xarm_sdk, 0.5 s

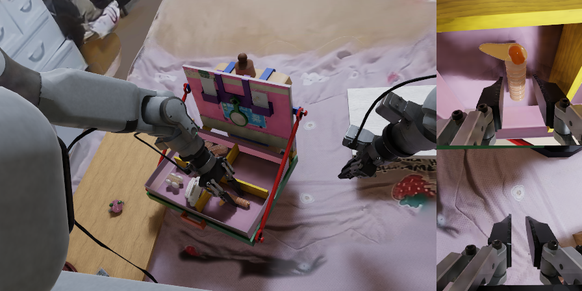R 480 -249 186, 17 48 -86, 94 -35 0, 17. L 430 4 135, -17 -46 -87, 94 -34 -1, 28. Camera 1 -193 860, 61 29 -74, 19 -96 -22
right.set_servo_cartesian([480.4, -249.0, 185.6, -179.7, -31.0, 69.6])
right.set_gripper_position(146)
left.set_servo_cartesian([429.5, 3.6, 135.1, -179.7, 29.3, 70.3])
left.set_gripper_position(240)

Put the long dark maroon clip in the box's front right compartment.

right.set_servo_cartesian([480.4, -249.0, 185.6, -179.7, -30.9, 69.5])
right.set_gripper_position(149)
left.set_servo_cartesian([431.3, 27.4, 172.1, -179.4, 27.9, 70.9])
left.set_gripper_position(244)
